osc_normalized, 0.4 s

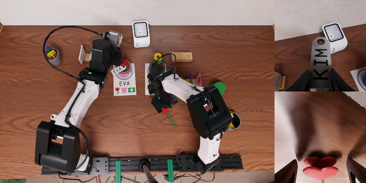R 261 -114 15, -22 -12 -97, 49 -87 0, 61. L 480 115 225, 83 -25 -51, -29 -96 1, 27. Camera 32 51 926, 33 -3 -94, -2 -100 3

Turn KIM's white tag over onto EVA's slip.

[0.000, 0.000, 0.000, 0.000, 0.000, 0.000, -0.34, -0.238, 0.148, -0.081, 0.002, -0.005, -0.040, 1.00]
